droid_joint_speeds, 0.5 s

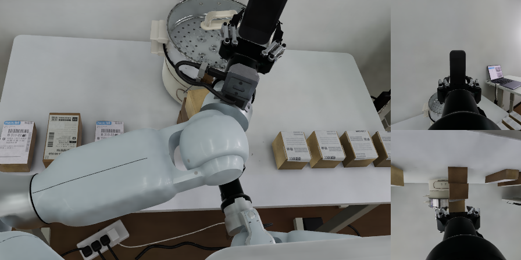R joints -42 59 -52 99 -156 -17 -65, 469 -14 159, 99 15 -1, -15 99 0, 82. L joints 14 -55 36 -130 -59 18 -57, 521 -45 479, 90 -43 0, -43 -90 0, 62. Camera 8 202 915, 52 -19 -83, -11 -98 16

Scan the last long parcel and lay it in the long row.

[0.06, 0.03, 0.03, -0.07, 0.08, -0.01, 0.06, 0.00, 0.00, 0.00, 0.00, 0.00, 0.00, 0.00, 0.00, 0.74]
